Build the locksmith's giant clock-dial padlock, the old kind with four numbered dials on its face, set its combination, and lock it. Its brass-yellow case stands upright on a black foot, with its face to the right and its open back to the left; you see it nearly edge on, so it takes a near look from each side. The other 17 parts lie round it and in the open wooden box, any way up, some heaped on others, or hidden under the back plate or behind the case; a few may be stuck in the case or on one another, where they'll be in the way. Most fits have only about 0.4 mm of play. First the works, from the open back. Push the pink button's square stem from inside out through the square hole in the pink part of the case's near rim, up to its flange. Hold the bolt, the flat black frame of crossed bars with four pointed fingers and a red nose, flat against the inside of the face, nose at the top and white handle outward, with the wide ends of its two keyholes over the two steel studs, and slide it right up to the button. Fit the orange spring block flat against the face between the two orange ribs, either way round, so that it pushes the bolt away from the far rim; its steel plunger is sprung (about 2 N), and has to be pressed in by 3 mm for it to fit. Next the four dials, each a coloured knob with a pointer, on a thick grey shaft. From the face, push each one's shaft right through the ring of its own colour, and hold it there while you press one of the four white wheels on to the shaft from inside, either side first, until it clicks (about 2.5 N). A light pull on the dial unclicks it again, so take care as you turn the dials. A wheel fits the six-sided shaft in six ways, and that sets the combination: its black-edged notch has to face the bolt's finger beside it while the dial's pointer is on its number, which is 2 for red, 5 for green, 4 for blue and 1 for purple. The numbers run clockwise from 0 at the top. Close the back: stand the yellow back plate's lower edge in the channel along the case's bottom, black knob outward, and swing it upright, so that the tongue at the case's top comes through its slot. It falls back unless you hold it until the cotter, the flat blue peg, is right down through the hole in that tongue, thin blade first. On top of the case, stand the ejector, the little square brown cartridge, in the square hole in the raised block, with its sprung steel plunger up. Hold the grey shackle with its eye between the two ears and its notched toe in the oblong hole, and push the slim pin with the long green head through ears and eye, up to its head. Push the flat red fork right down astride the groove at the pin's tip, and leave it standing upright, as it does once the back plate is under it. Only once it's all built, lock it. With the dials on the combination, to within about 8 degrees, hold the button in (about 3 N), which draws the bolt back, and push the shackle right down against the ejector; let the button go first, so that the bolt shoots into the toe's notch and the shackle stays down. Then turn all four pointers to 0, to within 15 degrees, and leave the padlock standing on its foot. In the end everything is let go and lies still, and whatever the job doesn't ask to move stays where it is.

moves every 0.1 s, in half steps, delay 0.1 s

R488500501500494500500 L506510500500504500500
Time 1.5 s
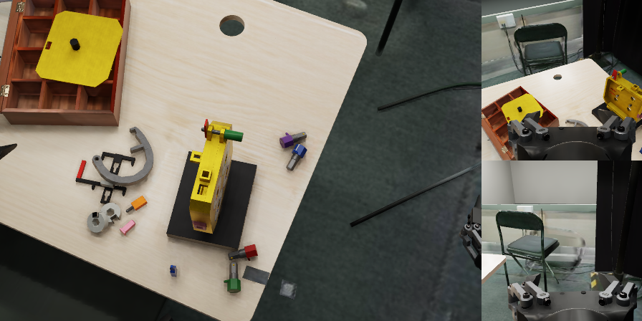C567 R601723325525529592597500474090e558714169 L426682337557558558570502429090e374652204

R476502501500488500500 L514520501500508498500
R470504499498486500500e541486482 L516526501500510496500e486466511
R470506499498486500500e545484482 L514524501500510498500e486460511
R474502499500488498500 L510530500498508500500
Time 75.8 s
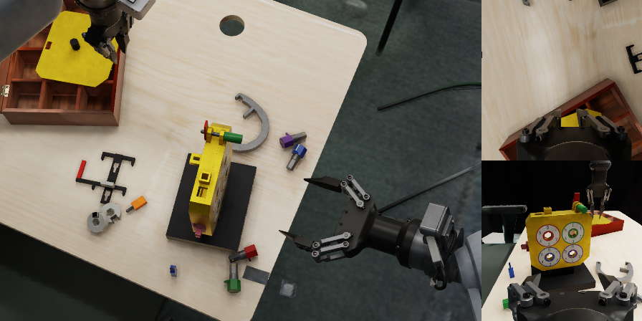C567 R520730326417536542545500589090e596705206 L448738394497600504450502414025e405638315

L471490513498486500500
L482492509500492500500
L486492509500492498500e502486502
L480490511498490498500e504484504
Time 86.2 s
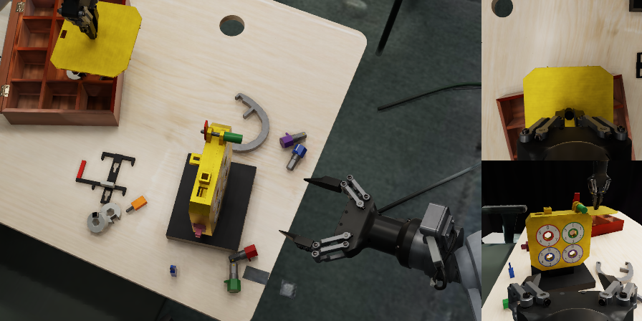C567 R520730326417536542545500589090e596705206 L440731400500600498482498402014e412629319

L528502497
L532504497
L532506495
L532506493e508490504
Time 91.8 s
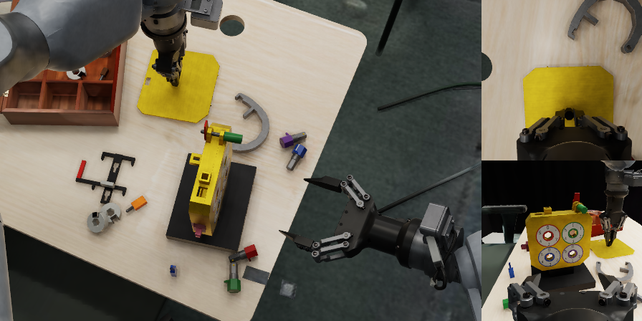C567 R520730326417536542545500589090e596705206 L472758393501600500483500402014e428640325

L500504498
L500504498
L500500500
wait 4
L500500498500500500514
L500500500500500500513
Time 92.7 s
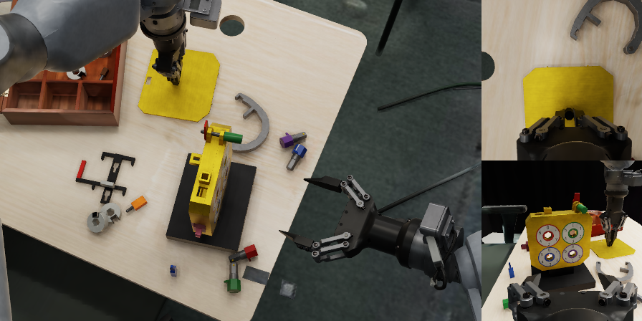C567 R520730326417536542545500589090e596705206 L472757393501600500483500401014e427640325

L500500500500500500511
L498500500
hold
hold
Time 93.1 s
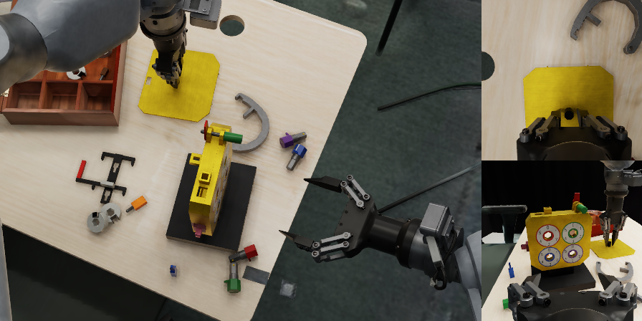C567 R520730326417536542545500589090e596705206 L472757393501600500483500401025e427639325

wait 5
L500484498
L500466498
L493464488500500498500
L487474477500500496500
L483488471498500494500
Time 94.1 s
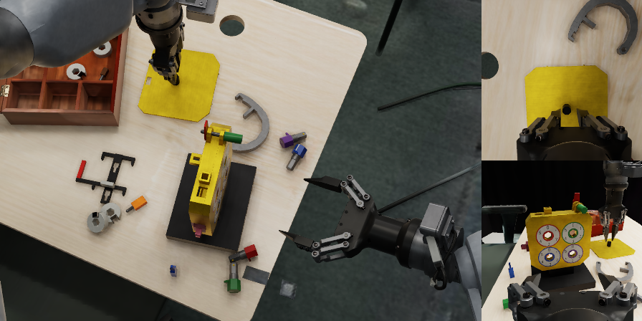C567 R520730326417536542545500589090e596705206 L471752392503600500483501401025e423636324

L487492475498502494500
L487494477500502494500
L487494477500500494500
L487494475498500494500
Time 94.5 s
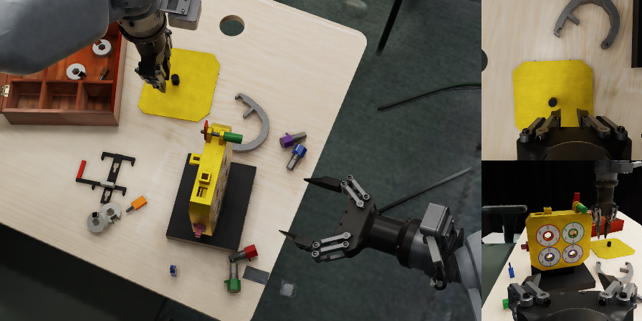C567 R520730326417536542545500589090e596705206 L466751386507600499483500401025e414634320

L489494474
L491494478500500494500
L489494476500502494495e465504480
L487496477500502494495
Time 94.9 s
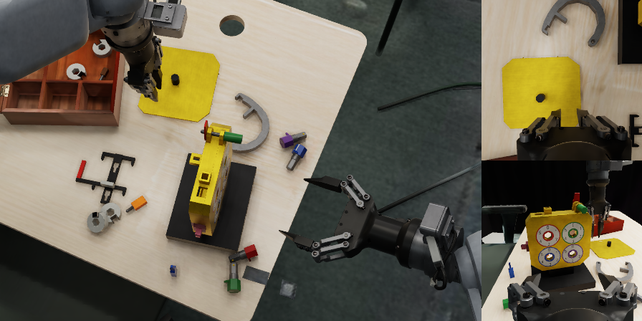C567 R520730326417536542545500589090e596705206 L464749382510599499483500401025e408634317

L489498472498500494500
L489498472498500494500
L487496475500500494500
L487496475500500494500
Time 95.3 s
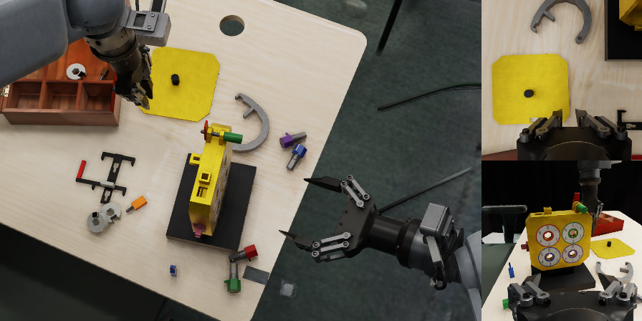C567 R520730326417536542545500589090e596705206 L461749377513599497483500402021e402634313

L489494474498502494500
L491496478
L489496478500500494500
L487496477500500494500
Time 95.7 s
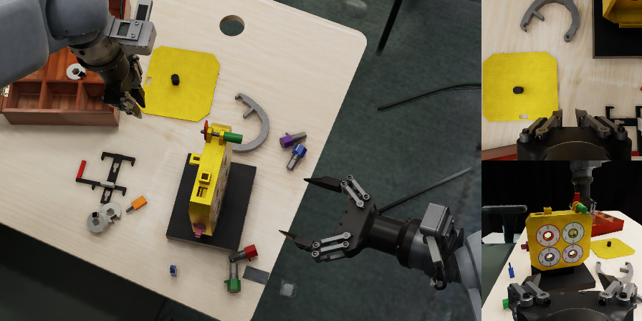C567 R520730326417536542545500589090e596705206 L458748372517598496482500402021e396633309

L483496475498500494500
L489496474
L485496475500500494500
L487496475500500494500e471508471
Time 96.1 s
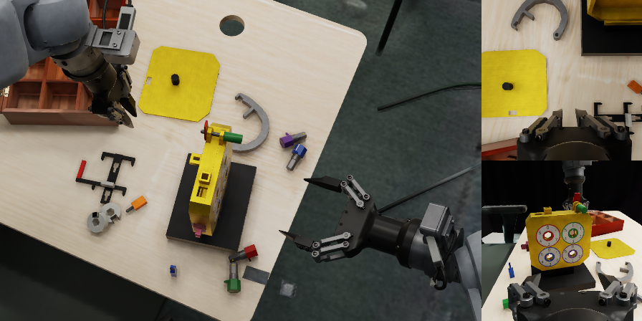C567 R520730326417536542545500589090e596705206 L455748367521598496482499402021e391633305

L483496475498500494500
L491496476
L487498477498500496500
L487498475500500494500
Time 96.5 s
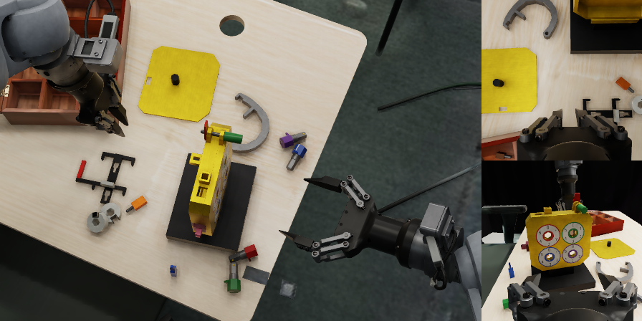C567 R520730326417536542545500589090e596705206 L452747363524597495482499402021e386634300

L485498473500500494500
L487498473498500494500
L487498475498502494500
L483498475
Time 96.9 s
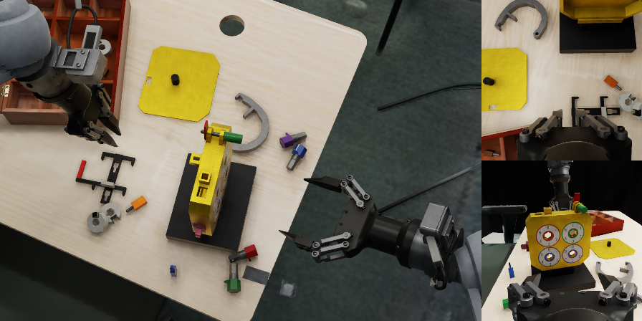C567 R520730326417536542545500589090e596705206 L449746358528596494481500402021e382633295

L483498473498500496500
L487498473498500494500
L487500475
L487500473498500496500
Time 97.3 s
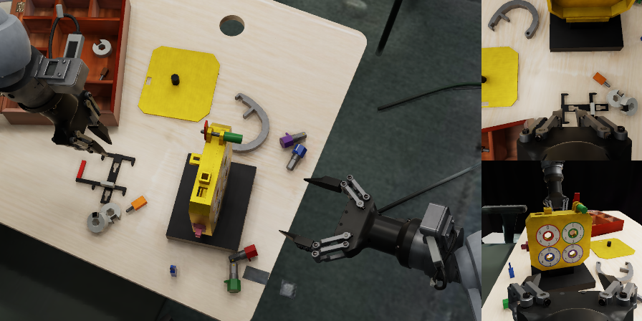C567 R520730326417536542545500589090e596705206 L446745353531595493481500402021e378633289

L489500474498500494500
L487502479
L489502480500500496500
L491500482
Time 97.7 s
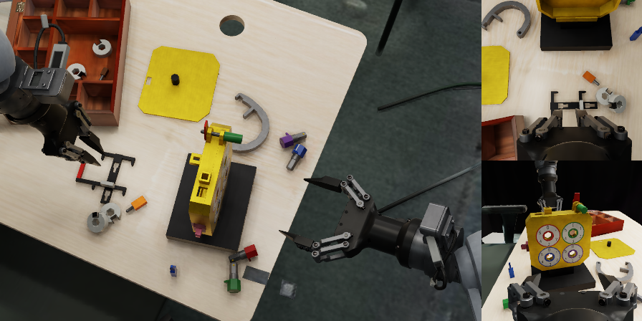C567 R520730326417536542545500589090e596705206 L444745349535594493481499402021e375633285

L489502482498500498500
L491502484
L493502488498500498500
L495504488
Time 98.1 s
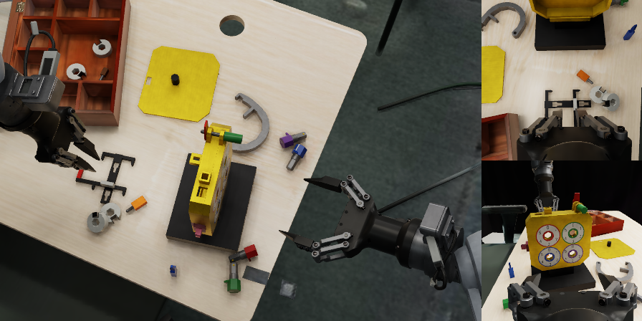C567 R520730326417536542545500589090e596705206 L442745346536593492481499402021e374632282

L497508488
L497508488
L498508490500500498500
L498508490
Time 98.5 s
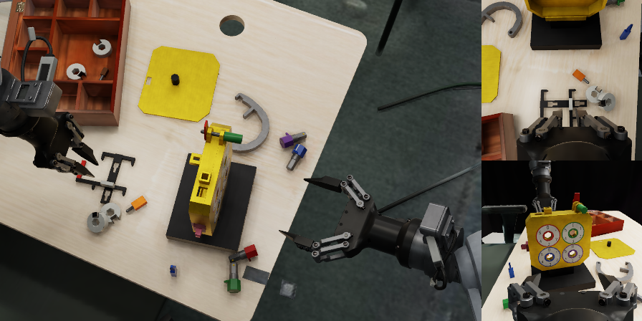C567 R520730326417536542545500589090e596705206 L442746344537593492481499402021e373632281

L496506492
L500506496
L502508498
L504512498
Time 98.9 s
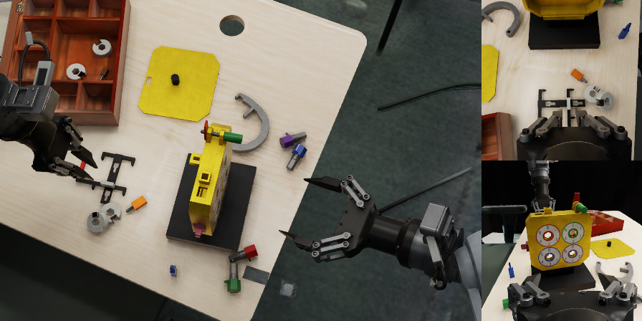C567 R520730326417536542545500589090e596705206 L441747343537592492481499402021e373632281

L504512498
L502512498
L502510498
L502510498
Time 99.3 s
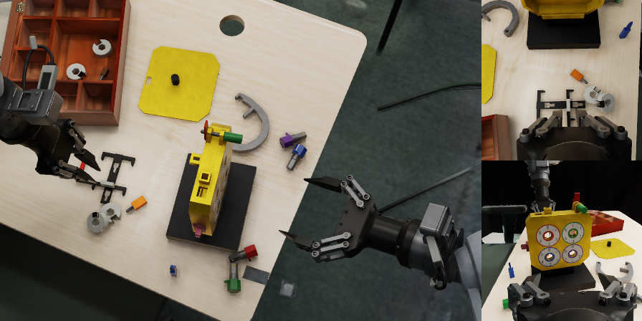C567 R520730326417536542545500589090e596705206 L442749343537592492481499402021e373632281

L502510500
L500506500
hold
hold
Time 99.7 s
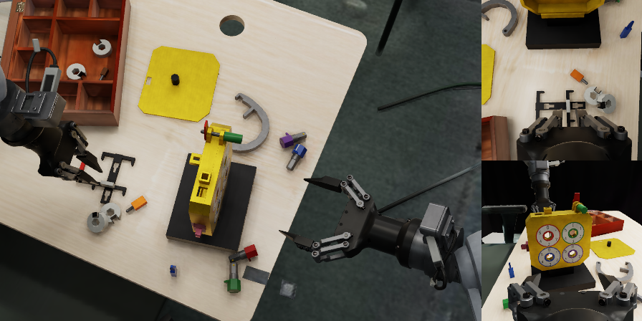C567 R520730326417536542545500589090e596705206 L443750343537592492481499402021e374633282

hold
L502508500
L504514498
L506514496
L504512498
L504512500
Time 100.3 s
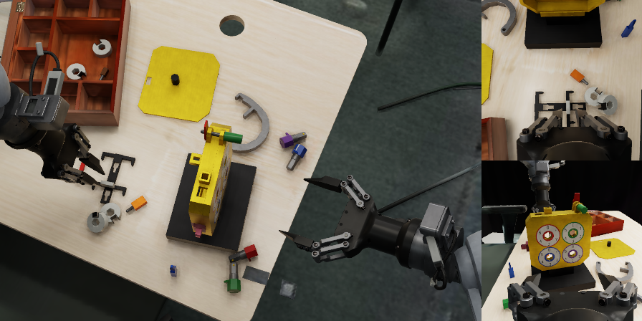C567 R520730326417536542545500589090e596705206 L444752343537592492481499402021e374633283

L504512498
L502508498
L502508498
L504508500
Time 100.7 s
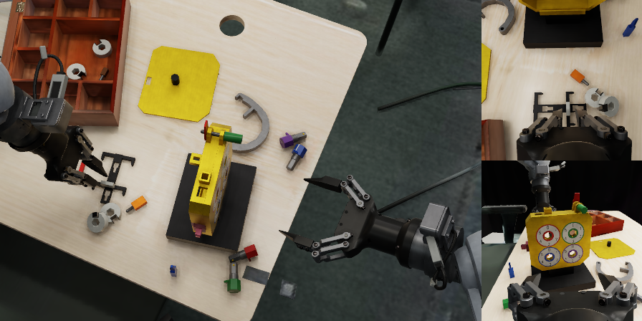C567 R520730326417536542545500589090e596705206 L444753342537592492481499402021e375633284

L504510498
L504510500
L502512498
L502510500
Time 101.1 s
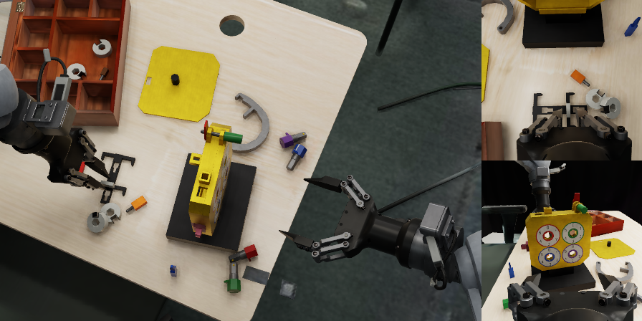C567 R520730326417536542545500589090e596705206 L445755342537592492481499402021e375633285

L502510498
L504510500
L504510498
L502506500
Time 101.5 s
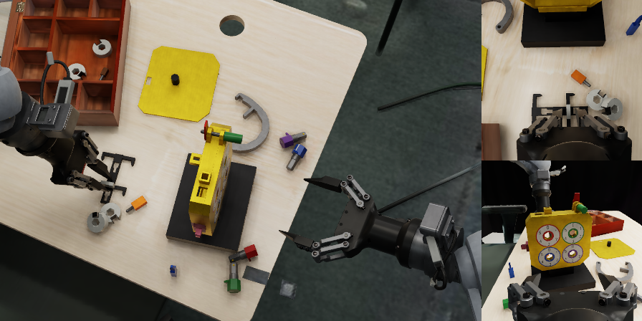C567 R520730326417536542545500589090e596705206 L446757342538592492481499402021e376634286

L498504498
L498504496498502500479
L498504496498502500479
L498504498498500500488
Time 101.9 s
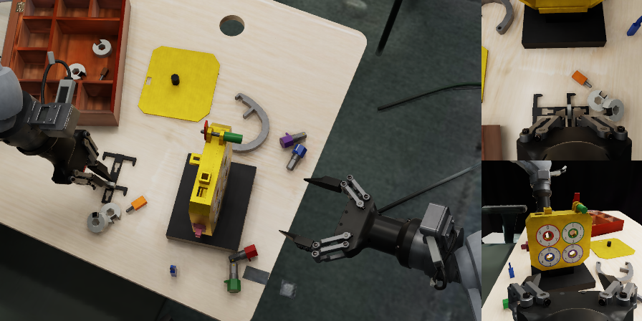C567 R520730326417536542545500589090e596705206 L446757342538592492480499402009e376634287

L498502498500500500495
L498504498500500502494
L498504498500500502494
L498502498
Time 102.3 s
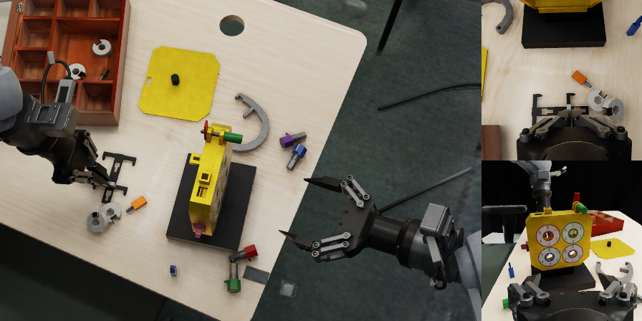C567 R520730326417536542545500589090e596705206 L446757342538592492480499402006e376634287

L498502498
L498502498
L498502498
L498502498
L498502498
L498502498
L498502498
L498482498
L500462498
L510460504510508498494
L518468505522516495494
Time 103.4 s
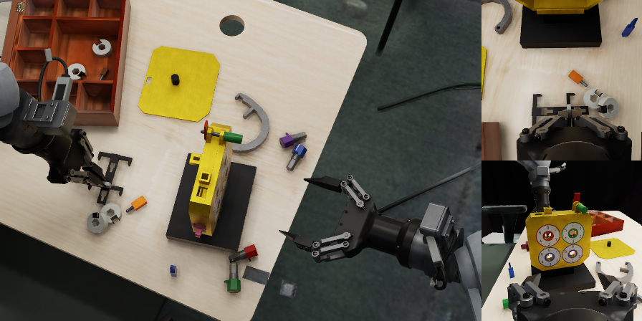C567 R520730326417536542545500589090e596705206 L445753342536593493478501402006e374633283

L520478499528520495494
L520480499530522497494
L524482497530524497494
L524484497530524495494
